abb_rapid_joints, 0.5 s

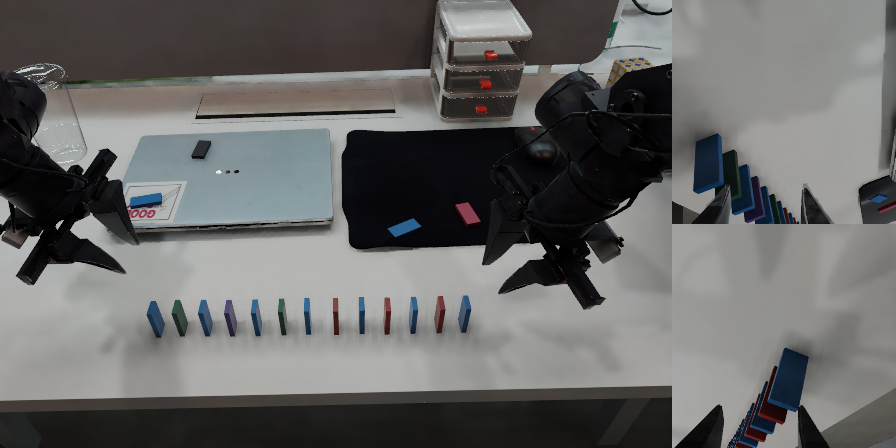R joints 15 89 60 -46 -20 90, 289 -157 77, 11 40 -91, -94 -26 -23, 36. L joints 7 102 77 -62 25 -62, 344 269 89, 7 -41 -91, 92 -32 22, 36. Camera -100 35 520, 74 -2 -68, -5 -100 -3
T_ROB_R: MoveAbsJ [14.8,88.9,60.1,-46.4,-20.1,90.2], vmax, fine, tool0;
T_ROB_R: g_MoveTo 36.3;
T_ROB_L: MoveAbsJ [6.8,101.9,77.1,-61.6,25.0,-62.2], vmax, fine, tool0;
T_ROB_L: g_MoveTo 35.6;

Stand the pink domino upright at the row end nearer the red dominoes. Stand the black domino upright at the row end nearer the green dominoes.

T_ROB_R: MoveAbsJ [16.7,87.6,63.7,-45.7,-8.3,72.7], vmax, fine, tool0;
T_ROB_R: g_MoveTo 37.1;
T_ROB_L: MoveAbsJ [1.8,104.3,84.6,-54.7,15.2,-51.8], vmax, fine, tool0;
T_ROB_L: g_MoveTo 37.2;
